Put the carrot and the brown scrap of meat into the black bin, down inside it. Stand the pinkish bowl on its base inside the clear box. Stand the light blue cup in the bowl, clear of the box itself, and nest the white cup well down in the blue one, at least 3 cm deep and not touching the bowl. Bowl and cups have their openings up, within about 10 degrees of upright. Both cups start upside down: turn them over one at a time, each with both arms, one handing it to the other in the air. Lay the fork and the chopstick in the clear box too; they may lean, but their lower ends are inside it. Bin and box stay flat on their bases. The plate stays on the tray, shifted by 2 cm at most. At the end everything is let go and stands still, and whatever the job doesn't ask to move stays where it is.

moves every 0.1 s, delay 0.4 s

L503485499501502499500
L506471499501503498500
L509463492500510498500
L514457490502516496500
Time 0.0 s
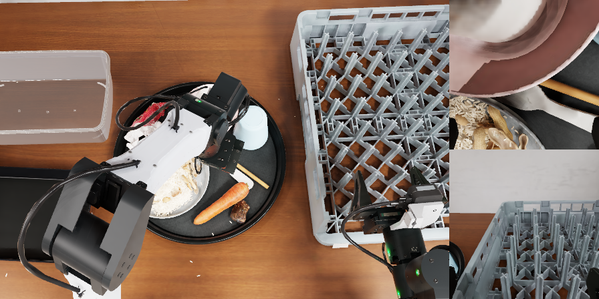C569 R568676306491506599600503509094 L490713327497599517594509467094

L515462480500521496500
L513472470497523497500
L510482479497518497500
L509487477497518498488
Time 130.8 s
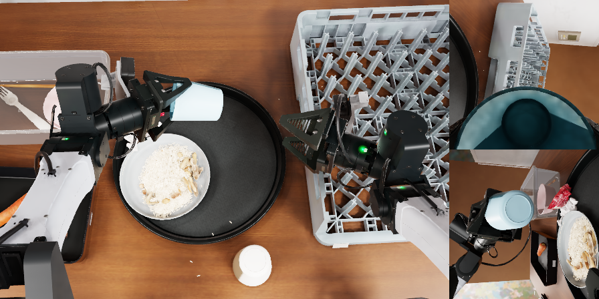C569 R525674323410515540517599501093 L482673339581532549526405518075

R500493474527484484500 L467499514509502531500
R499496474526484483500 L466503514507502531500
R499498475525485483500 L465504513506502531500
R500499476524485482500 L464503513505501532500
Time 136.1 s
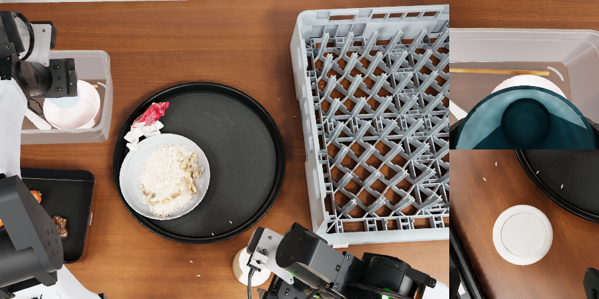C569 R519693268456587522542499591090 L418686356499585552600500503075

L500503499
L500503499
L500502499
L500502499
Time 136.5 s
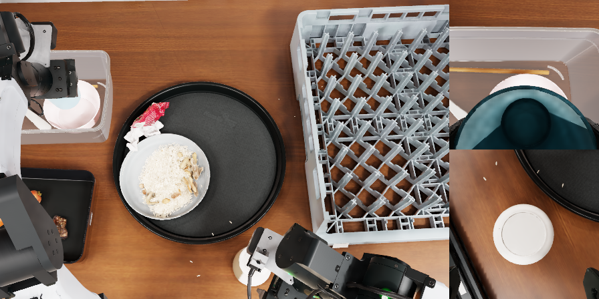C569 R519694267456587522543499590090 L418687356499585552600500502075

L500502499
R496506502 L501511499
R492512504 L501520499
R490518505 L501527499
R491520505 L501528499
R495514503 L501519499
R496513502 L501514499
R495512503 L501511500
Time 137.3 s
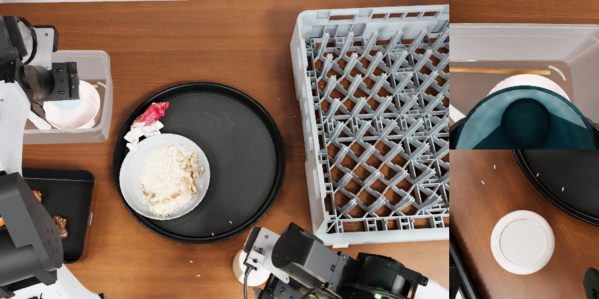C569 R517696269455587522543499590090 L418690356499585552600500502075

R495513503 L501512500
R497510502 L501511498
R498508502 L501510499
R497508502 L501509500
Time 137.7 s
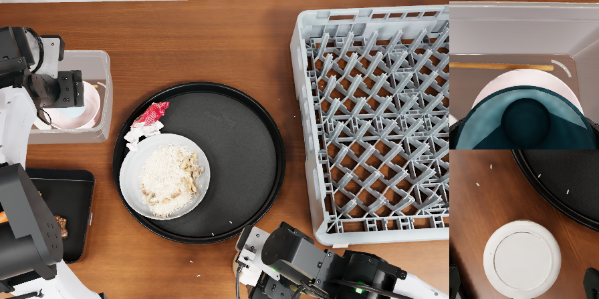C569 R515701270455587522543499590090 L418697356499586552600500502075

R497509502 L501510500
R497509502 L501511499
R498507502 L501509499
R499505501 L501506499
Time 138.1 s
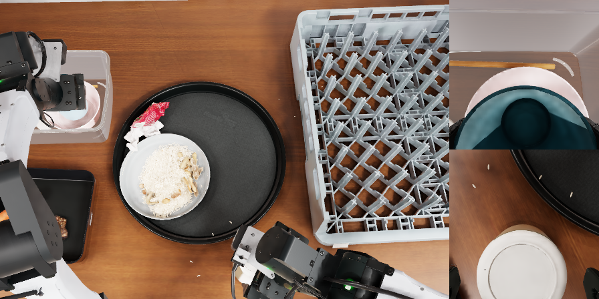C569 R513704271456587522543499590090 L418700356499586552600499502075

R500503501 L501503499
L500502500
hold
L500501500500500500519
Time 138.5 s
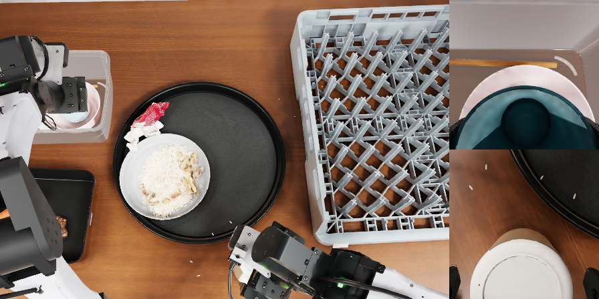C569 R512706271456587522543499590090 L419702356499586551600499502075

L500501500500500500519
L500501500500500500511
hold
hold
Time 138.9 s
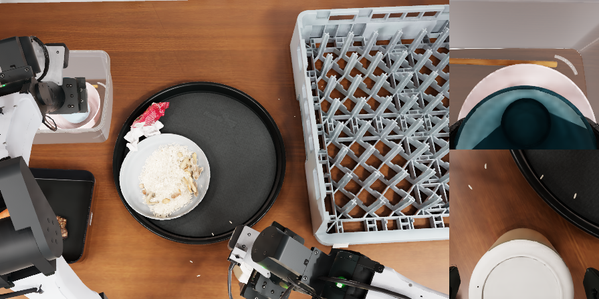C569 R512707271456587522543499590090 L419702356499586551600499502078

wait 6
R500500500499500500495
R500500500499499500495
R500499499500499500492
R499499499500499501492
R499499499500500501492
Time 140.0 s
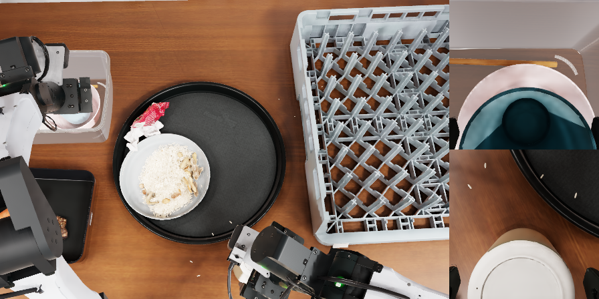C569 R512707271456587522543499590088 L419703356499586551600499502092

R500499499500500501492
R500499499500500500492
R499498500500500501492
R499497500500500501492
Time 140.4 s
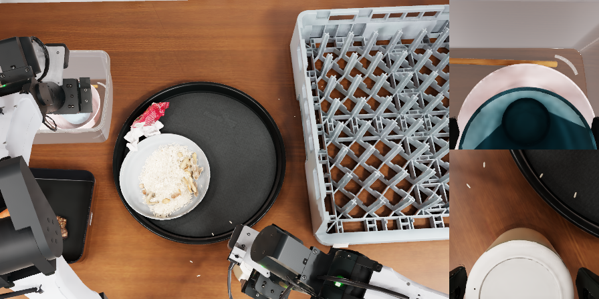C569 R512707271457587522543499590079 L419703356499586551600499502092

R499497500500500501492
R499498500500500501492
R499498500500500501492
R499498500500500501495
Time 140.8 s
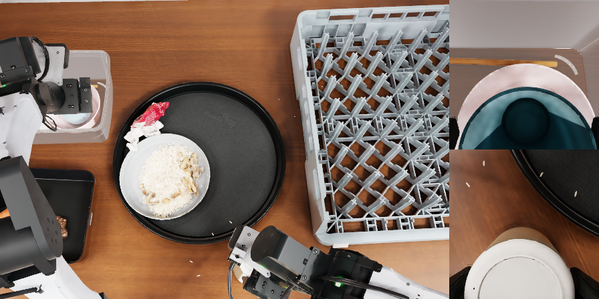C569 R513707271457587522543499590066 L419703356499586551600499502092

R499498499500500501495
R499498499500500501506
R499498500
R497483501500500503500
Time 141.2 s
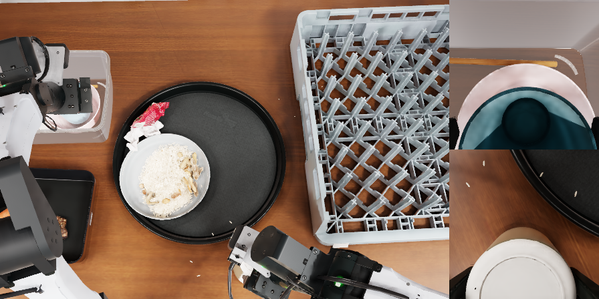C569 R513707271457587522543499590063 L419703356499586551600499502092

R494468503501500504500
R491462503502500506500
R487451505503500508500
R492447503502500506500
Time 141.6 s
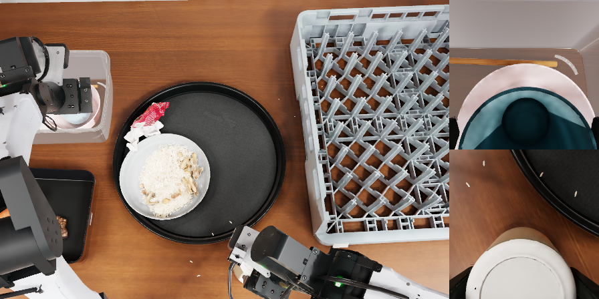C569 R513707271457588522543499590063 L419703356499586551600499502092

R494443507500501508500 L500486492
R494441512498502511500 L501471485501501501500
R496457514496503513500 L500456483
R497473511494503514500 L499439488506500503500
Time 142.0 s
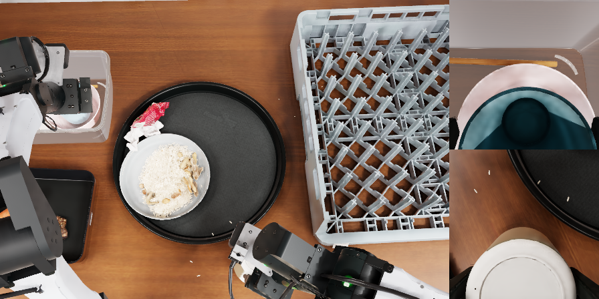C569 R513700271457588522543499590063 L419703356499586551600499502092

R498485508492502513500 L498432493508500503500
R496487504494500511500 L497442500509500503500
R496490504493501511500 L501442500509500502500
R497491506492502511500 L507442495508500501500
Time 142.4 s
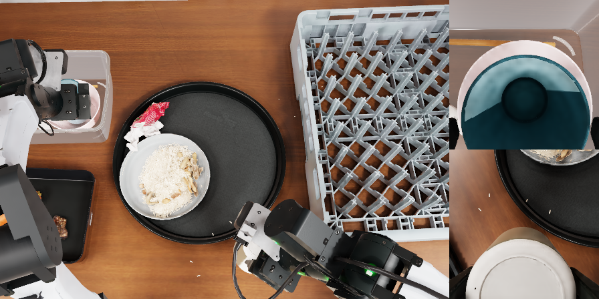C569 R513688275453585522548503588063 L419702351500589547600498502092

R498493510491504512500 L511436492508500500500
R498495505492502509500 L510440498510500501500
R498494508490503512500 L513450497510499493500
R498491513488505515500 L517462493507499485500
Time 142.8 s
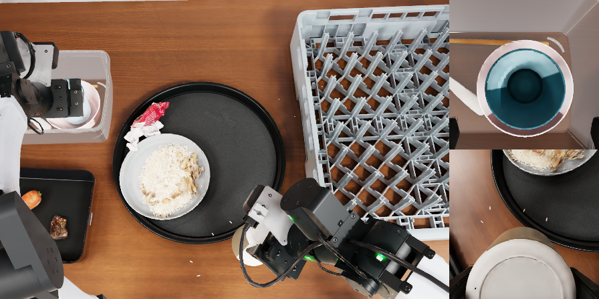C569 R514685280445581520553515584063 L419689346500588547600499503092

R499489518487507518500 L529474489505500478500
R498488517486507519500 L534477489505500475500
R497486516485507521500 L540477488506500473500
R497486515484507522500 L543482485505500472500
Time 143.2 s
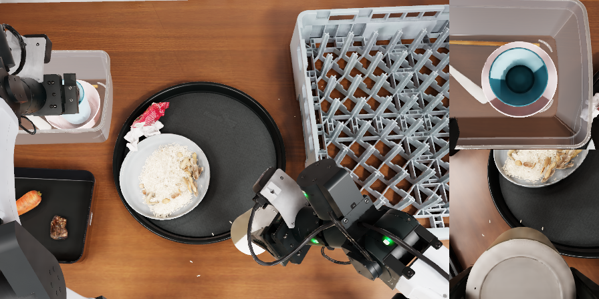C569 R515684285438576519556526578063 L422679342503587548600496502092

R497486515483507522500 L544483484504500471500
R498485515482507522500 L544480484504499471500
R498484515482507522500 L543478485504499471500
R498484515482508522500 L543477484504499471500
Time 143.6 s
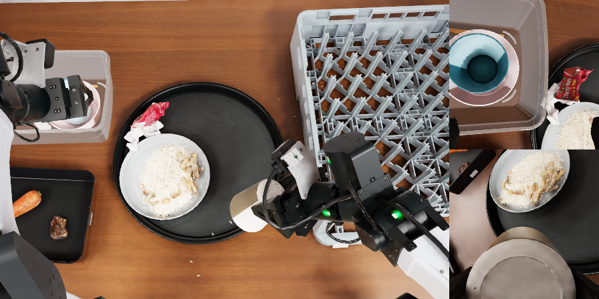C569 R516681294429568521559540570063 L429677339520585549597476502092

R498485515482508522500 L544477484504500471500
R499486516480508522500 L544478483504500471500
R500487516479508522500 L545478483503501470500
R501488516479508522500 L546478481502501470500
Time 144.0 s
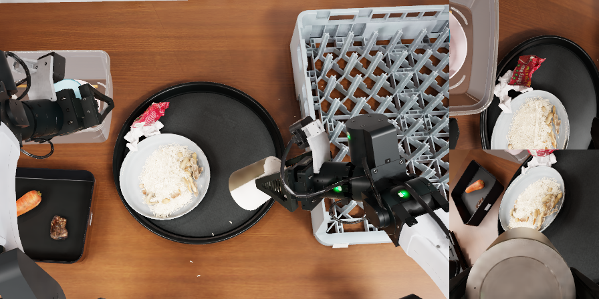C569 R517677304418552524555561556063 L442676333544575549585448504092

R501488516478508522500 L547478481501502469500
R502490516477507521500 L548478479500502469500
R502491517476507521500 L547479478499502468500
R503492518476508521500 L547481476496503468500
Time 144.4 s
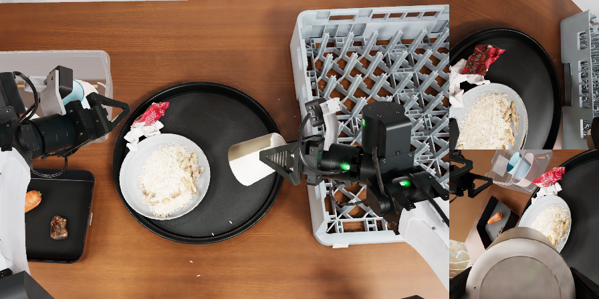C569 R518673312412538529548575545063 L451675330559562552571430504092

R503493519475508521500 L546483474493503467500
R503495520474508521500 L545486473491504467500
R502498520474509521500 L544489475488504467500
R500500520475509520500 L542494478485504467500
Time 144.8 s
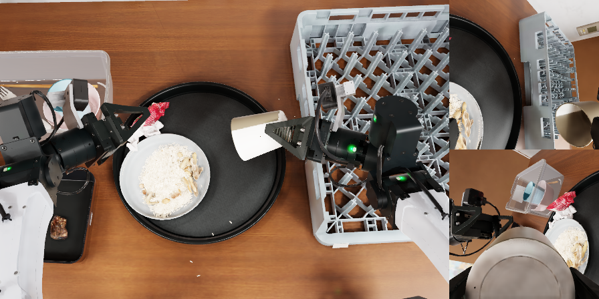C569 R519668322409519536531589532063 L464671326574537556548412496092

R494506519478508516500 L543500486482503473500
R488511519482507511500 L543507496479502480500
R484513515486504507500 L537507505483498487500
R482510511492503505500 L531503514490496492500
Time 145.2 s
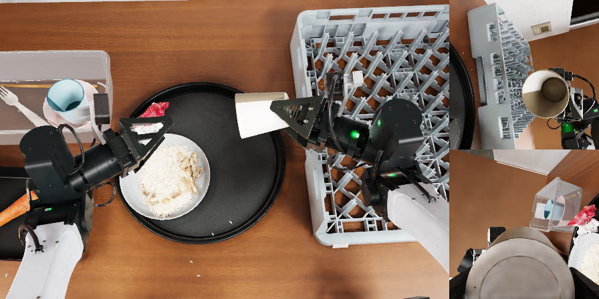C569 R520664329409505541513598517063 L477666320583510555521404485092

R484505509496502503500 L525503518494495496500
R484502507498502502500 L521501520496495498500
R486500507 L518492520500495498500
R489497507 L514485518504495498500
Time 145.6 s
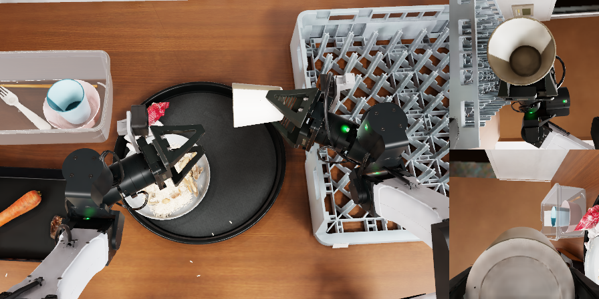C569 R518668333411503546504600502063 L491667316588501548503400496092

R492495507 L510487518503496498500
R494492506 L507488518503497498500
R495490505 L506488517503498498500
R495490504 L506487515503499499500
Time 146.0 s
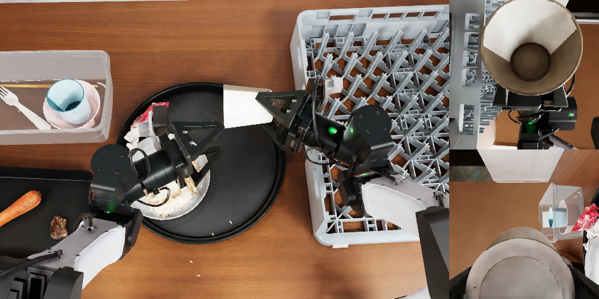C569 R513672334412503547502600497063 L499672319587504549502400505092

R494490504 L506487514503499499500
R494490504 L507487514504499499500
R494490504 L507489512503499499500
R494490504 L506488510503499499500
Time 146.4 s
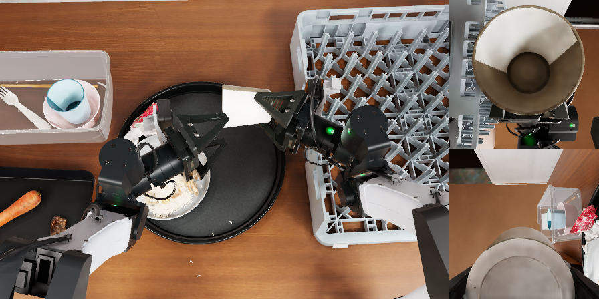C569 R513673335412504548502600497063 L500673323586504551501400505092

R494490504 L505485508504499499500
R496492504 L505485507504499498500
R498495503 L505486506504500499500
R499498501 L505486506503500499500
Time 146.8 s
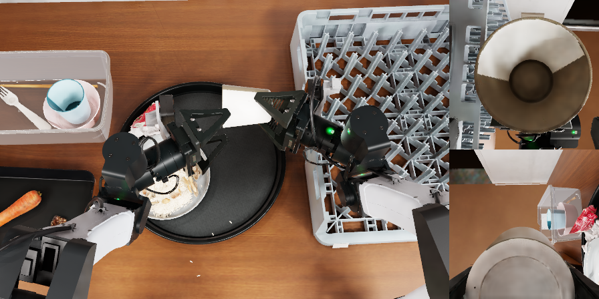C569 R513673335412504548502600497063 L501674325586504551502400505092

L505486506503500499500
L505486505503500499500
L504486505503500499500
L504487505503500499500
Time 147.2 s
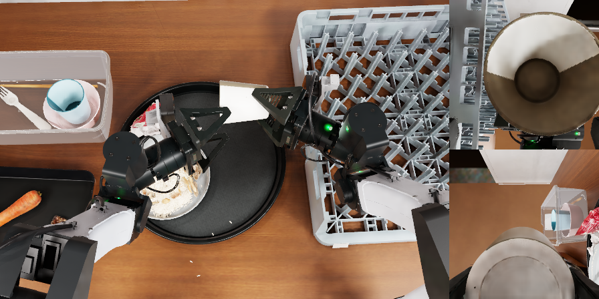C569 R512671336412502548501600498063 L501674326586504552501400505092

L505486505504500499500
L504486505504499499500
L504486505503499499500
L504486505503500499500
L505486505504500499500
L505486505504500499500
L504486505504500499500
L504486505504500499500
L505486505504500499500
L504486505503499499500
L504486505503499499500
L504486505504500499500
L505486505504500499500
L505486505504500499500
L504486505503500499500
L505486505503500499500
L505486512504500499500
L505486520504500499500
L504487524503500499500
L503486522503500499500
L503486519503500499500
L502488515503500499500
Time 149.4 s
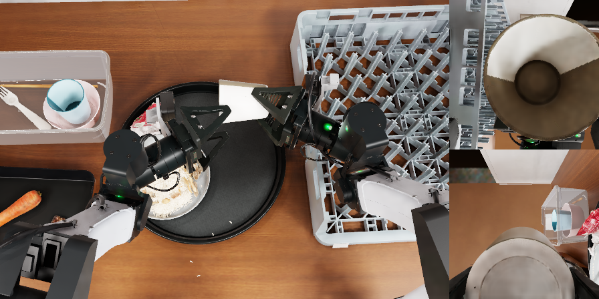C569 R512671336412502548501600498063 L502673327586504552501400505092

L501489514
L501489514
L500489515
L500489515
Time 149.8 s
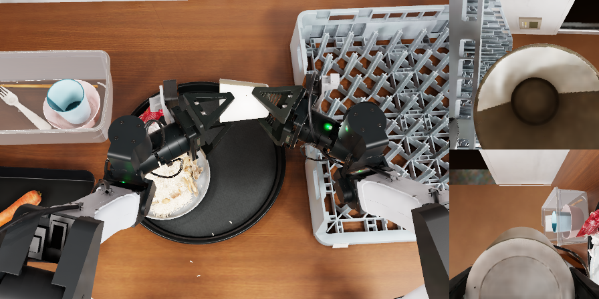C569 R512671336413502549501600498063 L503673333586503552501400504092

L500489513
L500489510
L501489507
L501489506
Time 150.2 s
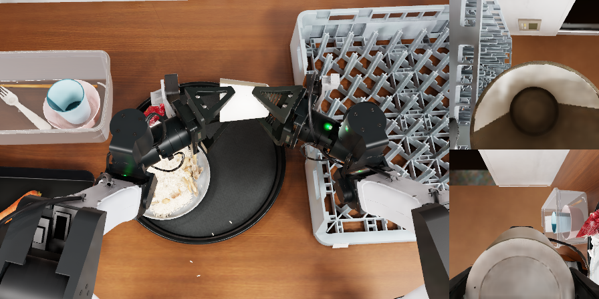C569 R512671336413502549501600498063 L503673336586503552501400504093

L501489505
L501489505
L501489505
L501489505
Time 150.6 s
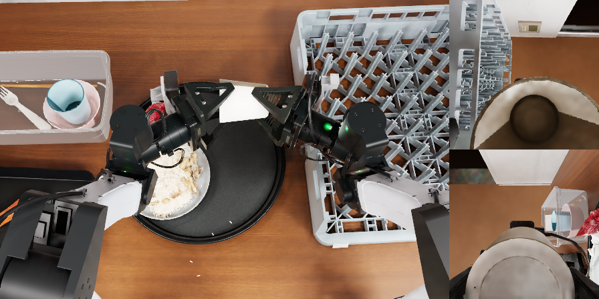C569 R512671336413502548501600498063 L503673337585503552501400504093

L501489505
L501490504
L500493503
L500496501
L500496501
L500497500
L500497500
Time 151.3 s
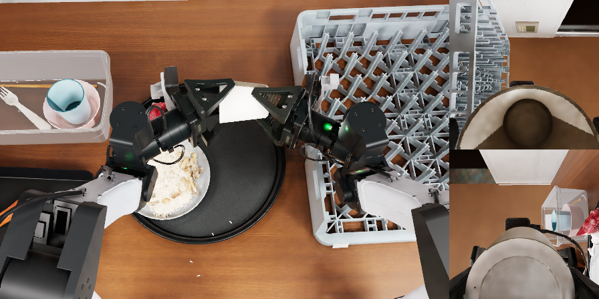C569 R512671336412502548501600498063 L503671338586502552501400502093

L500497501
L500497501
L500497501
L500497501
L500497500
L500497500
hold
L500498500
L500498500
L500498500
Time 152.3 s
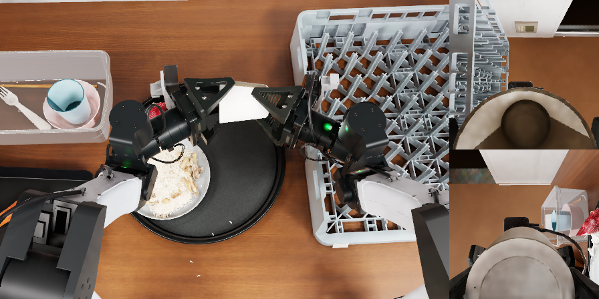C569 R512671336412502548501600498063 L503671338586501552501400502093

L500498500
L500498500500500500495
L500498500500500500495
L500498500500500500492
L500497500501500499492
L500497500501500499492
L500497500501500500492
L500498500500500500492
L500498500501500500492
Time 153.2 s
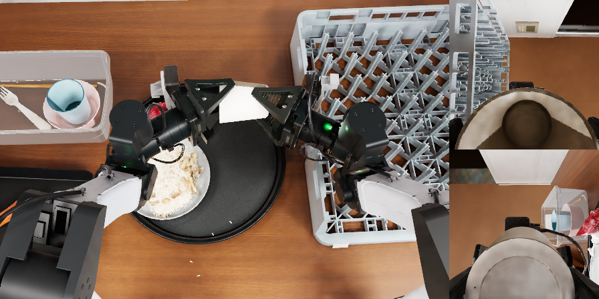C569 R512671336412502548501600498063 L503671338586502552501400503084

L500498500501500500492
L500498500501500500495
L500498500501500500495
L500498500501500500506
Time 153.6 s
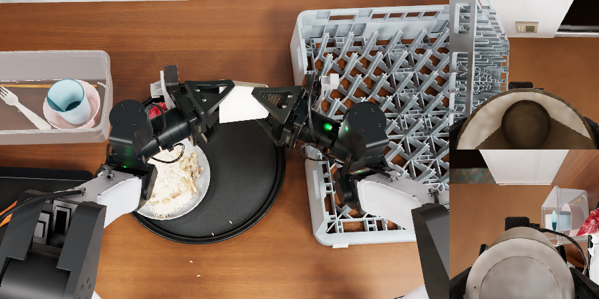C569 R512671336412502548501600498063 L503671338586502552500400503075

L500498500
R500500500500500500530 L500498500
R500500500500500500530 L500498500
R500500500500500500517 L500498500
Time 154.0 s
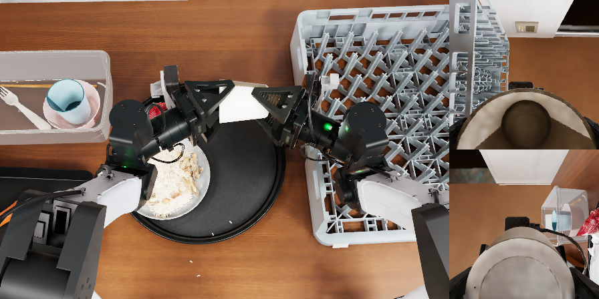C569 R512671336412502548501600498063 L503671338586502552500400503074

L500498500
L500498500
L500498500
R511500496 L488496499
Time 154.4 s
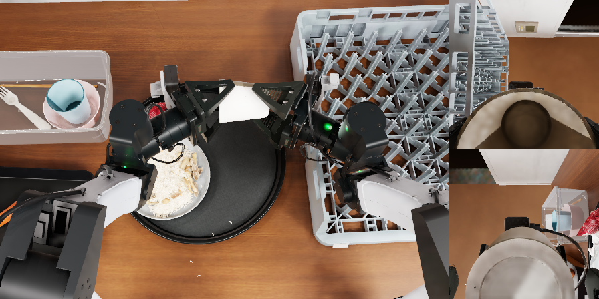C569 R512671336412502548501600498092 L503671338586502552500400503074

R521500492 L476494499
R533501486 L470493499501500504500
R542502481 L474492497501501508500
R539503479 L480487496505503510500
R538503477 L482483498508503514500
R539504475499497500500 L483485499509503517500
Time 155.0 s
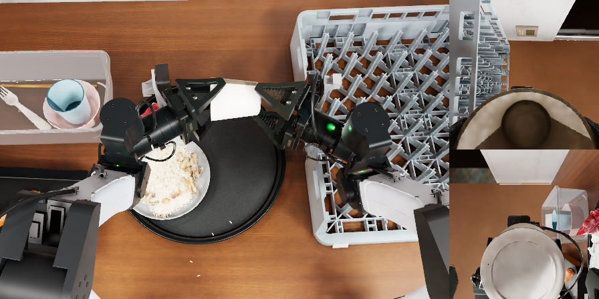C569 R515670335412501548501600499093 L498671340585503553501400505074

R536504475499497500500 L485485500511503517500
R530505476499496500500 L482484502513504520500
R526505477499496500500 L478487504511504523500
R517505482498496500500 L475486506512504525500
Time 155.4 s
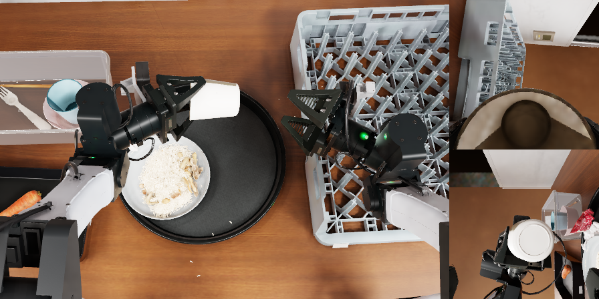C569 R528669332414501550501600499093 L489673340584517552511402513074

R508505486498497500500 L473484508515504527500
R502505489498497500500 L472487510514503528500
R502506491 L470491510512502529500
R503506493 L469495512510502530500
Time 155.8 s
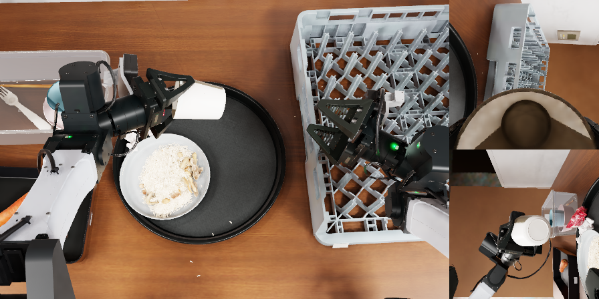C569 R538669327413500550500600500093 L482672340581534549530406515075

R503506494 L468500512508502530500
R504506494 L467505513506501530500
R504506494 L466507512504501530500
R504506494 L465506512503501530500
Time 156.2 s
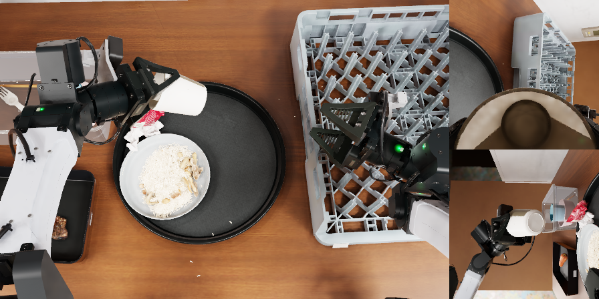C569 R539669326412500547500600501093 L474667342572549549552415508075

R504506494 L464505511503500531500
R504506494 L464505511502500531500
R504506494 L463506509501500530500
R502505496 L463506509500500530500
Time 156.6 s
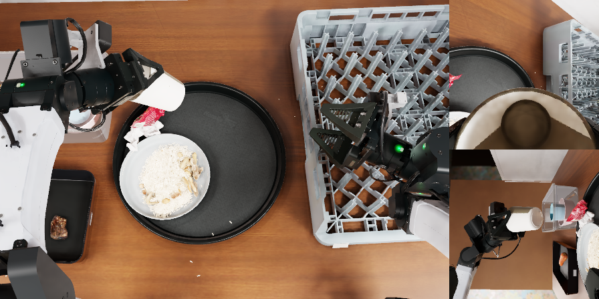C569 R539669325412500547500600501093 L467666344559563550571430505075

R501504497 L463507508499500530500
R501502499 L462506508499499530500
R501502499 L462506508499499530500
L460506507498499529500
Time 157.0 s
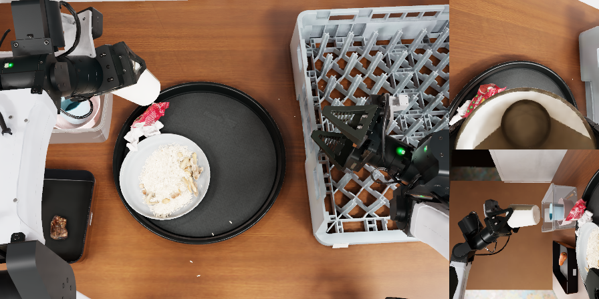C569 R539669325412500547500600500093 L457665347540576551587452502075

L459506507498499527500
L454506507498500520500
L450507507497499513500
L449507507497499508500
